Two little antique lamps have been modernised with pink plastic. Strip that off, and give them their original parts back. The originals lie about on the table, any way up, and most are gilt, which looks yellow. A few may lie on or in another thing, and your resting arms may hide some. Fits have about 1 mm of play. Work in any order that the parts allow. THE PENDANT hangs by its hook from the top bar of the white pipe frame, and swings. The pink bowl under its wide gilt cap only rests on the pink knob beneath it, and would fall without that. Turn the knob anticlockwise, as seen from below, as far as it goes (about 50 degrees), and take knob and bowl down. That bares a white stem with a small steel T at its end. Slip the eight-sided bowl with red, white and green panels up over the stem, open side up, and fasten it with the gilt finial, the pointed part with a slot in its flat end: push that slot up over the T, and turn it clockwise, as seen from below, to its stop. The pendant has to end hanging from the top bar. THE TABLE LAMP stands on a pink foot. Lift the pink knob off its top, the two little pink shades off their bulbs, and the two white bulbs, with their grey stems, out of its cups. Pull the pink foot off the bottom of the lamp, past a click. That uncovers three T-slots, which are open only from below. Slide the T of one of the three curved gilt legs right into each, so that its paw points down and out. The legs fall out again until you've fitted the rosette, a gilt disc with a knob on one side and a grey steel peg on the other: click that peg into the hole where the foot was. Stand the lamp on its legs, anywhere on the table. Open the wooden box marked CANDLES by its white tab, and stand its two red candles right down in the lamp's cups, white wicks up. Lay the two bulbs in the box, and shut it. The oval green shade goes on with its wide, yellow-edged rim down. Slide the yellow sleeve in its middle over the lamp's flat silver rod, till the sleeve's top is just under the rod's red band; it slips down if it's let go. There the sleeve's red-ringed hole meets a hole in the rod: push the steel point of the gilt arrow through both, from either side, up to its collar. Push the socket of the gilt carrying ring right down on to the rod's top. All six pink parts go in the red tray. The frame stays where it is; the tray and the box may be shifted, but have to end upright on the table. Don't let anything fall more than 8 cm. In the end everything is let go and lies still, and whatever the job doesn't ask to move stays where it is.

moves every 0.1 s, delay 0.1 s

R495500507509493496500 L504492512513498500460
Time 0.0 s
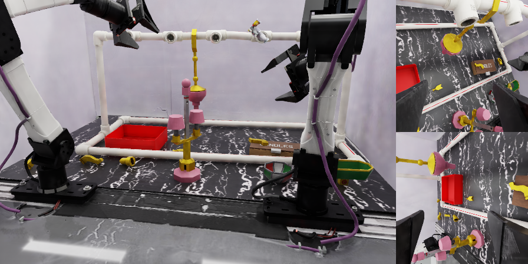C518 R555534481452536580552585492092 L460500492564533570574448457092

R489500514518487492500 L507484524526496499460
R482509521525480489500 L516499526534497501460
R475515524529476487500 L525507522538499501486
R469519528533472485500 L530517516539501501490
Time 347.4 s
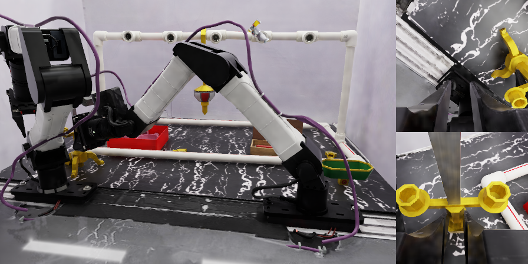C518 R409575456418524551553499585020 L386563442475592531583503556029

R501503499
R501503499
R501503500
R502503500
R501503500
R501503500
R501502500
R501502500
R501502500
R501502500
R501502500
R501502499
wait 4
R500501500500500500514
R500501500500500500511
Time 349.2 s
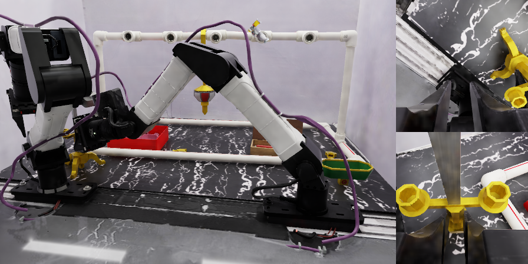C518 R410576455418525551553499585020 L386563442475592531583503556029

R501498500500500501510
R502499499
R511499494
R519499489
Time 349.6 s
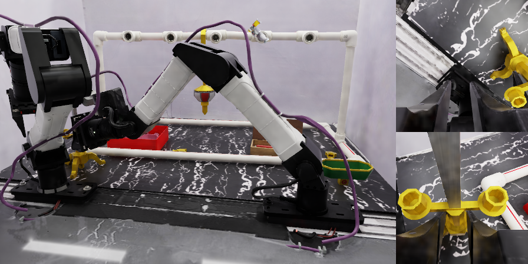C518 R409575456417522551553500585031 L386563442475592531583503556029

R530503484500499493489
R535498483501499490489
R549497489501499483492
R561499496502498477500
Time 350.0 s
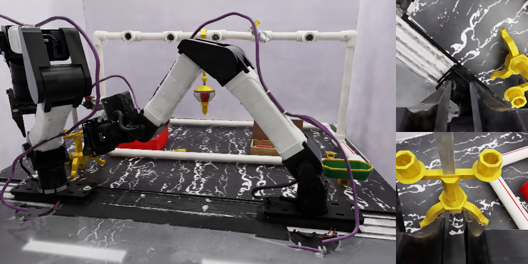C518 R417579453418527551552499585021 L386563442475592531583503556029

R576499505502498473500
R584500511501498470500
R591501521501499470500
R593504524501500469500
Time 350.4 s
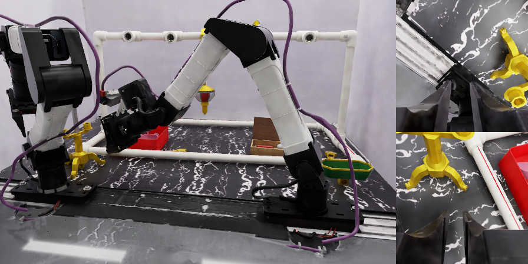C518 R438576452425542551550486586021 L386563442475592531583503556029

R594507519501499468500
R594509514500499468500
R594512508499498467500
R595513504498497467500
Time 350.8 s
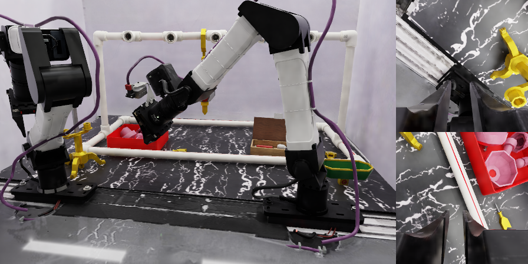C518 R463573462438556555547471583021 L386563442475592531583503556029

R595514505498496467500
R596513507497496468500
R594510511497498468500
R593508513497499469500
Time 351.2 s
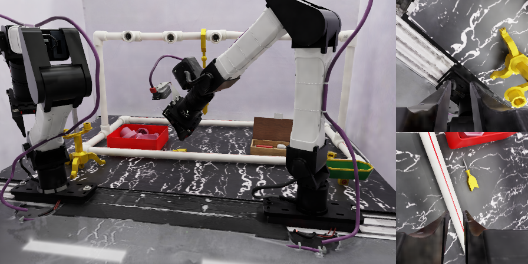C518 R488572468454568557540459582021 L386563442475592531583503556029

R590509508496498469500
R589510503496498469500
R587515495493496470500
R584519490490495471500
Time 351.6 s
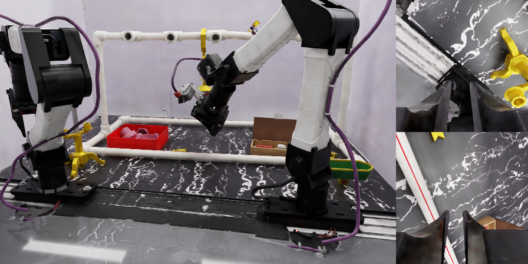C518 R513572475471575559531449580021 L386563442475592531583503556029

R580521494486495476500
R576522499482496481500
R566520507482497489500
R555518514481497495500
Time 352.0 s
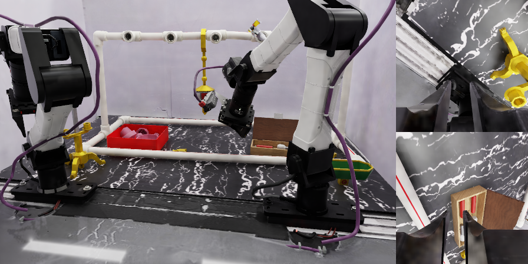C518 R537575478488583554523449583021 L386563442475592531583503556029

R541513521486497499500
R533509523491499502500
R519517507491498502500
R508526492489497501500
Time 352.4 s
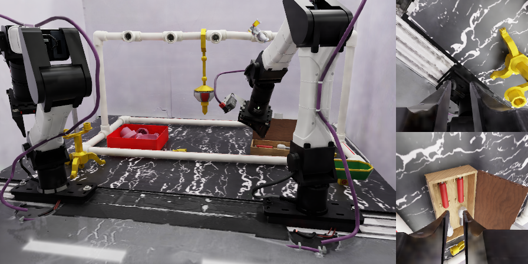C518 R552578487491587548525455586021 L386563442475592531583503556029

R500523488490497500500
R498517488492497500500
R499513489493498500500
R499511488493498500500
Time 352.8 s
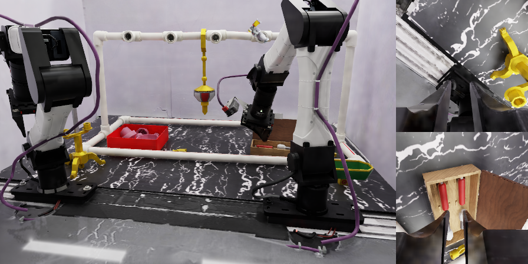C518 R553582487490589545524458588021 L386563442475592531583503556029

R499512487493499500500
R499512487492499500500
R500512487493499500500
R501510488493499500500
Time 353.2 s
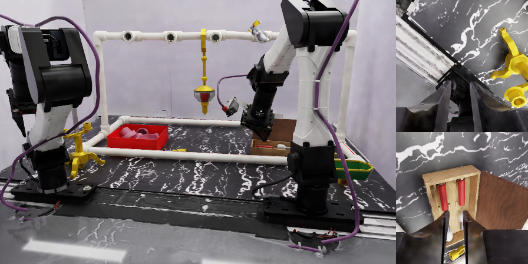C518 R553582487490589545523458588021 L386563442475592531583503556029

R501506490495499500500
R500503494497500500500
R500501497
hold
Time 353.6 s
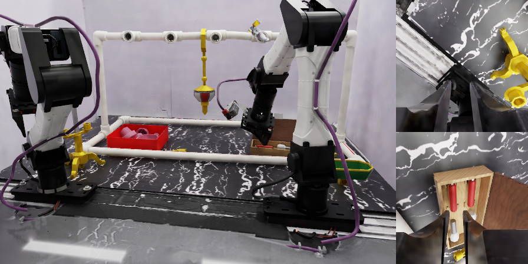C518 R553584484489591540522463590021 L386563442475592531583503556029

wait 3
R500502502
R500505503499500500500
R500508504
R500509505498500500500
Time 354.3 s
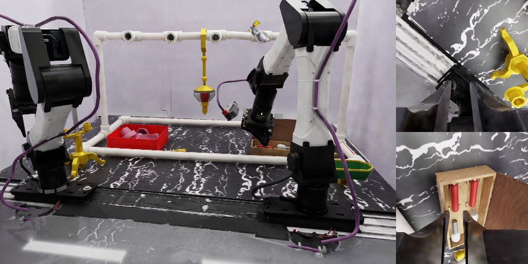C518 R553585484490592539522464591020 L386563442475592531583503556029

R499509507498500500500
R499509506497500500500
R499505505
R499503505
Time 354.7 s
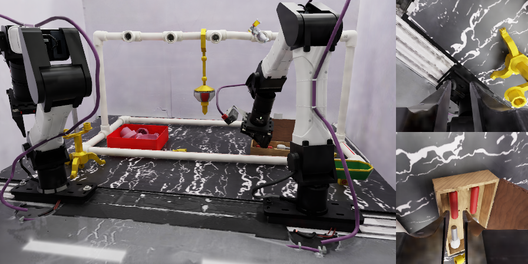C518 R553589485490593537521466592020 L386563442475592531583503556029

R498503505498500500500
R498506505497500500500
R498507506497500500500
R499504505
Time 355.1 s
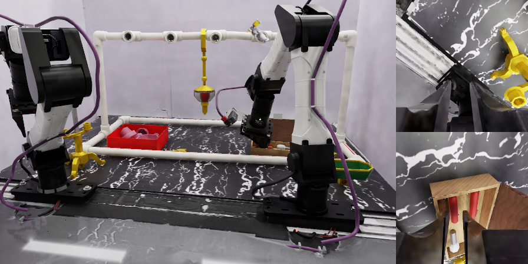C518 R553591486490593535521468592020 L386563442475592531583503556029

R499500503
R499499502
R498499502
R498499502
R498499502
R499498502
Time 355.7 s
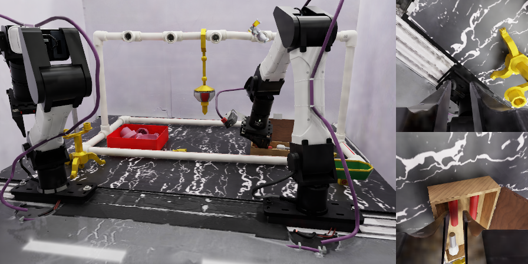C518 R553592486491594534520469593020 L386563442475592531583503556029

R499498502
R499498502
R499498502
R499498502
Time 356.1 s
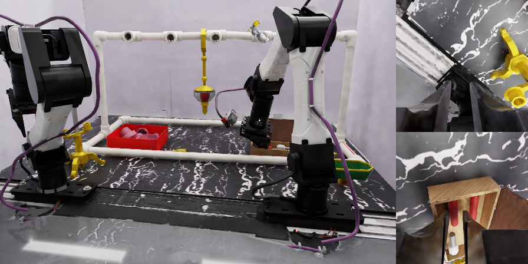C518 R553592486491594533520470593020 L386563442475592531583503556029

R499498502
R499498502
R499498502
R500499502
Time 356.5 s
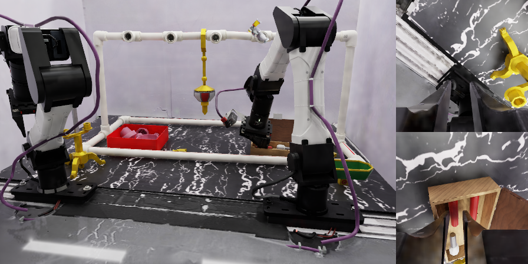C518 R553592486490594533521470593020 L386563442475592531583503556029

R501499502
R501499502
R500499502
R500499502
R500499502
R500499502
R500499502
R500499502
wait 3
R500499501500500500480
R500499501500500500480
R500499501500500500488
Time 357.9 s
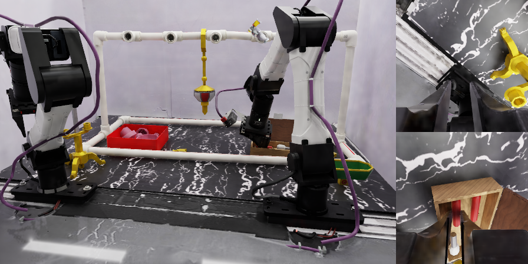C518 R553592486490594533521470593012 L386563442475592531583503556029

R500501500500500500489
R501502498499500500489
R501502498499500500489
R501502498
R500501498
R500501498
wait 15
R501493495498500499490 L501492502
R502486489496500499490 L503485504501500499500
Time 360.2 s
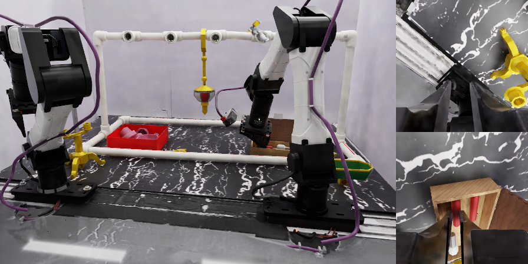C518 R553591486490594533521470593012 L386563442475592531583503556029

R502475496499502499490 L501468513504502500500
R501463506504503500490 L499456520506503501500
R494459509508503500490 L498448526508503502500
R488458509512503501490 L498446528508504502500
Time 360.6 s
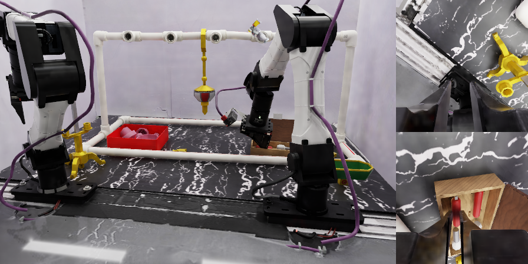C518 R553590484491596528521474594012 L385555445474590535585503553029

R481463504513503501490 L499453524508503502500
R475468499513503501490 L500459521507502502500
R472474495513503502490 L501471515505501501500
R473478493513504504490 L501477513504501500500
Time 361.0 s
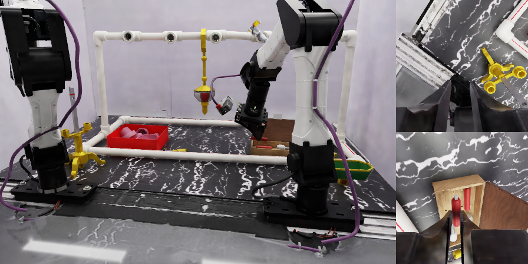C518 R546581484488592537522466592012 L384536455472584546588502548029

R468477494515505508490 L500488507
R461474495518506512490 L500495504
R446471493519504520490 L502500502
R435470490518502526490 L501501502
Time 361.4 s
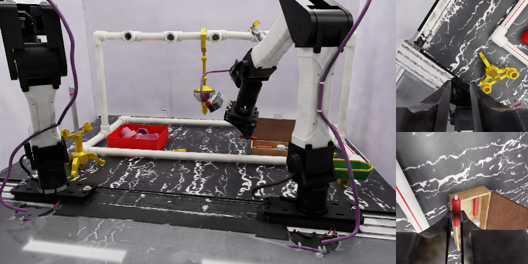C518 R536578479482588544524461589012 L383532457472583548588502547029

R426469489516500533490 L501500502
R420469487513499537490 L501500502
R416464487511497540490 L501500502
R415458487510496542490
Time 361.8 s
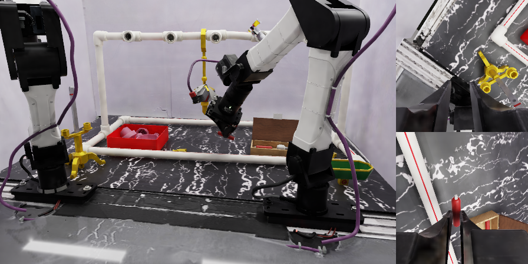C518 R516573472461577551531459586012 L384532457472583548588502548029

R414449485510494544490
R414442482510493545490
R413438479509491545490
R413436477507490546490
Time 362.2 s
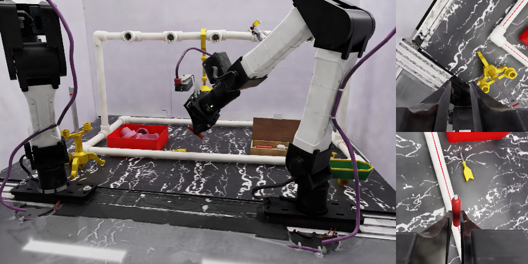C518 R496568466438560550536466587012 L384532457473583548588501548029

R417439477505489545490
R420445477503489543490
R424452476501489541490
R426451474500489540490
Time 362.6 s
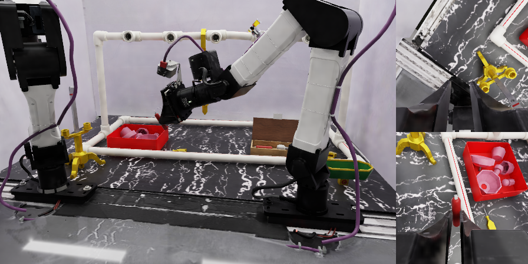C518 R468556456414530540535479591012 L384532457473583548588501548029

R429447474500489539490
R431441475501490539490
R436437480502491537490
R443439482503493535490
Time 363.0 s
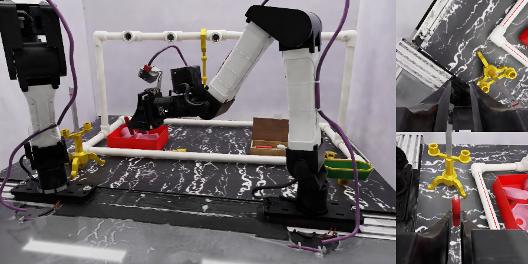C518 R448555447405511528528493596012 L384532457473583548588501548029

R456451486502494529490
R465462489502496523490
R479467494502498518490
R488467498503500515490
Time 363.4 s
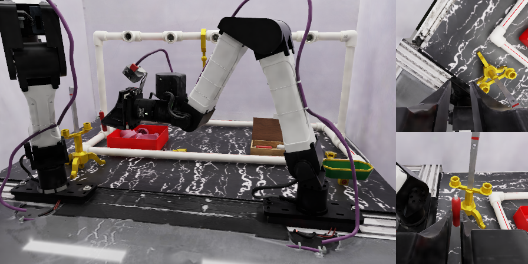C518 R434552441402495521521498598012 L384532457473583548588501548029

R494466500503501513490
R496466502503501512490
R496469502503501511490
R496470502503501511490
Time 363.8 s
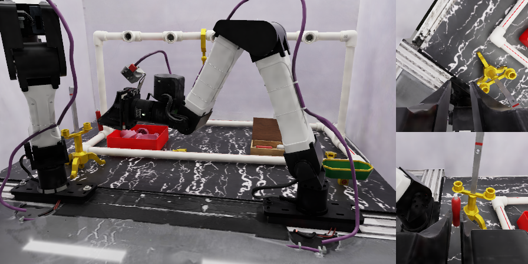C518 R433550441402491520520499598012 L384532457473583549588501548029

R497473502503501510490
R498481501502501507490
R500490501501502504490
R500497501
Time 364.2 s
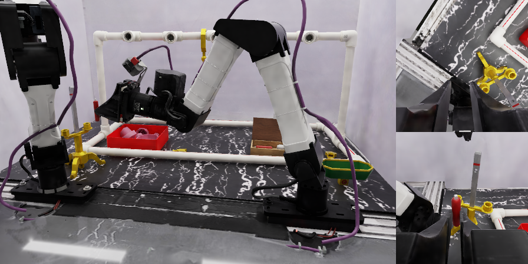C518 R432544441404482520520498598012 L384532457473583549588501548029

hold
R501502501
R501503501
R500503501
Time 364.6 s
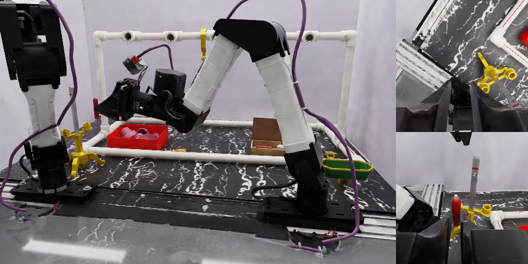C518 R432543441404481521522498598012 L384532457473583549588501548029

R500503500
R500503500
R500503500
R500503500
R500503500
R500503500
R500503500
R500503500
R500503500
R500503500
R500502500
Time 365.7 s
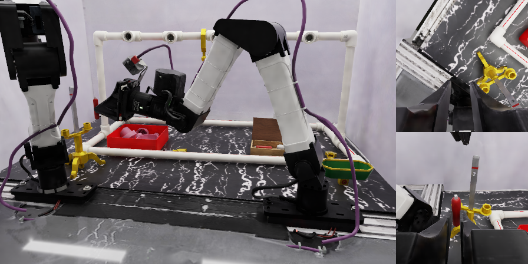C518 R432543441404481521522498598012 L384532457473583549588501548029

hold
hold
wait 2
R491503502499499498490
R481505503
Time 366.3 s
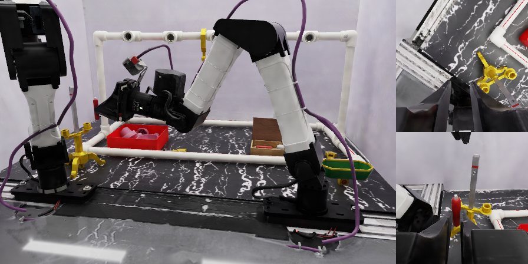C518 R432543441404482521522499598012 L384532457473583549588501548029

R470505505
R463505505
R462505504
R462502505500500498490
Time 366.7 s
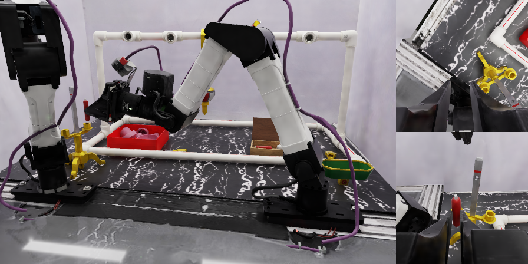C518 R425544443404483520521499598012 L384532457473583549588501548029

R465499506500501499490
R469497507501501500490
R475497507501501501490
R481501507502501502490
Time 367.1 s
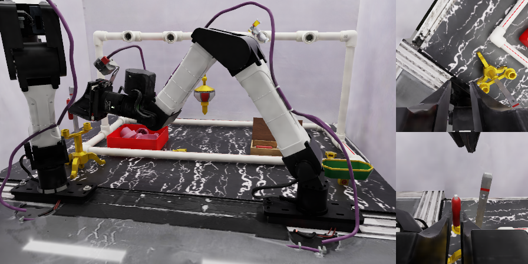C518 R413544444403482519520499598012 L384532457473583549588501548029

R485503506502502503490
R491505504502502502490
R495505502
R498501501502501503490
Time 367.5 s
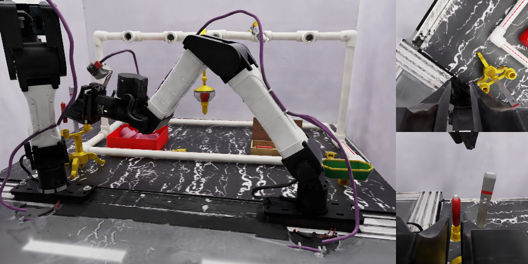C518 R408547446403483520520499598012 L384532457473583549588501548029

R499498501502501503490
R499499501502501503490
R499499501502501503490
R499497501502501504490
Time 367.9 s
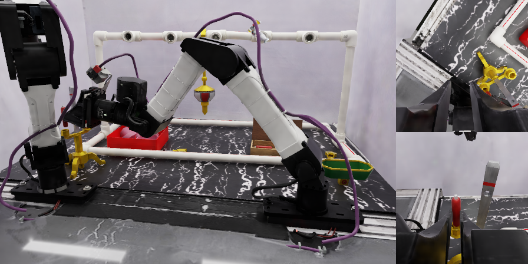C518 R408550446403484520520499598012 L384532457473583549588501548029

R499495500502500504490
R500493500502500504490
R500491500502500504490
R500490500503500504490
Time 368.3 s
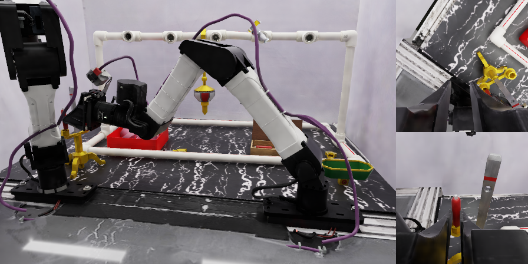C518 R408551446403484520520499598012 L384532457473583549588501548029

R500491500502500504490
R500492500502500503490
R500495500
R499497500
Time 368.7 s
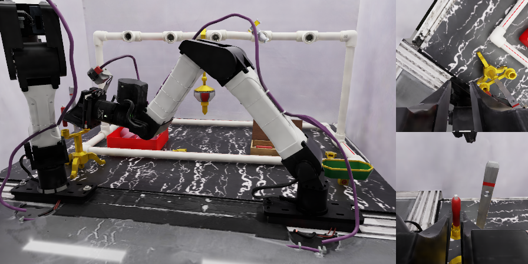C518 R408549446404481520521499598012 L384532457473583549588501548029

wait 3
R499501499
R498502499
R499504499
R499505499
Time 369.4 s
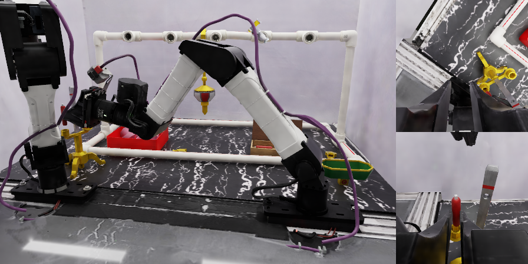C518 R408549446404480520521498598012 L384532457473583548588501548029

R499506499
R499505498500500499490
R499505499
R500503499
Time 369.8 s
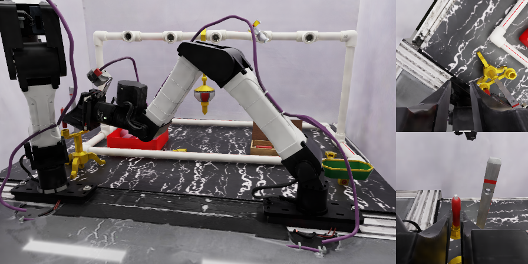C518 R407551446404481520521498598012 L384532457473583548588501548029

R500504499499500499490
R500504499
R500504499
R500503499
R500503499
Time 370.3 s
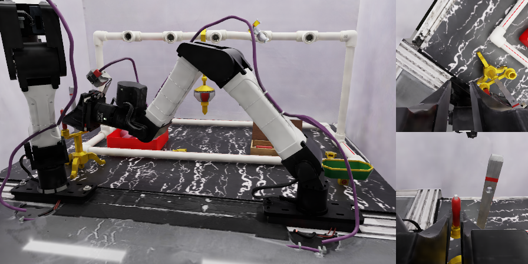C518 R407551446404481520521498598012 L384532457473583548588501548029

R500502499
hold
R500502499
hold
hold
hold
R500502501
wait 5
R500502500
R500503500
R500505500
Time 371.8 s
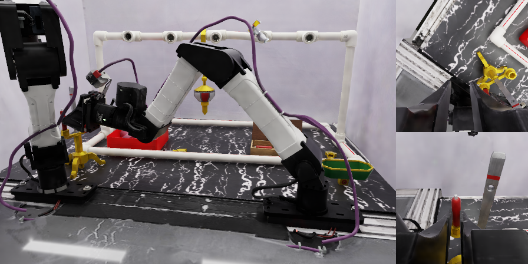C518 R407552446404482520521498598012 L384532457473583548588501548029

R501507500
R501507499
R501507499
R501505499
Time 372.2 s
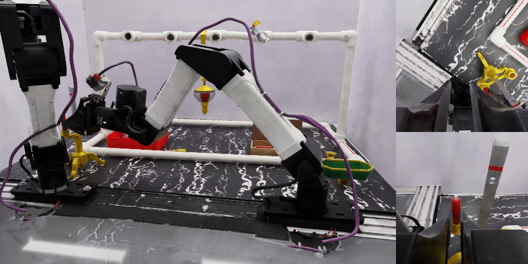C518 R407555446403483520521498598012 L384532457473583548588501548029

R501503499
hold
hold
hold
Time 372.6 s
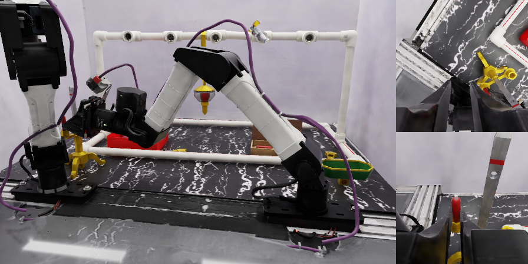C518 R407556446404483520521498598012 L384532457473583548588501548029

hold
hold
hold
hold
